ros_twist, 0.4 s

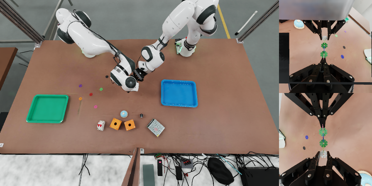R 457 -128 114, -28 -25 -93, 71 60 -38, 30. L 380 -39 108, 14 -65 -75, -70 -60 38, 2. Camera 848 29 1043, -34 -1 -94, 0 100 -1

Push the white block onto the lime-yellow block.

right_twist: {linear: {x: 0.008, y: -0.010, z: -0.001}, angular: {x: 0.00, y: 0.00, z: 0.00}}
right_gripper: {position: 0.045}
left_twist: {linear: {x: 0.000, y: -0.001, z: 0.000}, angular: {x: 0.00, y: 0.00, z: 0.00}}
left_gripper: {position: 0.000}
